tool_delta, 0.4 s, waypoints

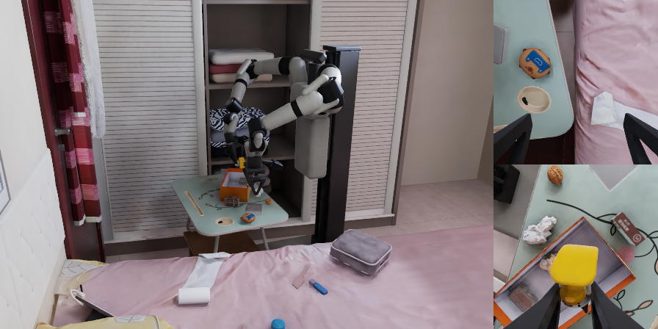R -41 667 1880, 27 95 -17, -74 9 -66, 25. L 27 668 1565, -1 100 0, 21 0 -98, 79. Camera 851, 0 34 94, 100 0 0

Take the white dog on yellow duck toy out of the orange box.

R539596598515496447475 L500500500500500500501
